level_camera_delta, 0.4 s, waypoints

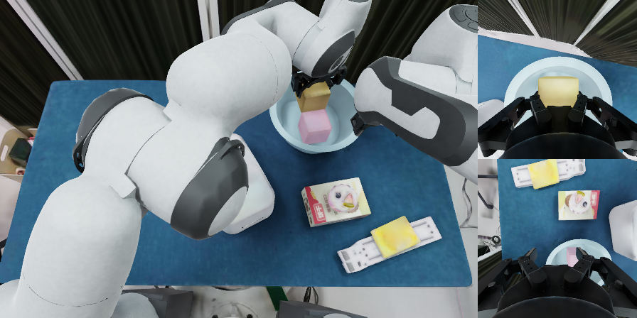R 322 655 336, 0 100 0, -98 0 -18, 85. L 207 739 494, 0 100 2, 98 -1 18, 63. Camera 849, 1 93 37, 100 -1 0

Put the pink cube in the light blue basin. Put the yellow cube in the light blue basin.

R500501501500500500501 L503542500499501500522
